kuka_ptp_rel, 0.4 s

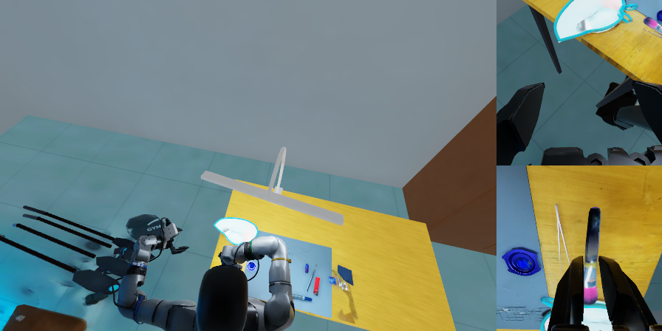R joints -97 -18 103 -3 3 14 56, 207 23 48, 0 0 -100, 20 98 0, 15. L joints -23 78 -16 13 -39 15 -66, 293 228 133, 38 -67 -64, -86 -50 2, 82. Camera -56 -37 1079, 62 -1 -78, 1 -100 2

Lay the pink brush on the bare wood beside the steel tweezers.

R: PTP_REL {A1 -0.04, A2 -0.07, A3 0.07, A4 0.21, A5 0.23, A6 -0.43, A7 -0.10}
R: GRIP(0.0)
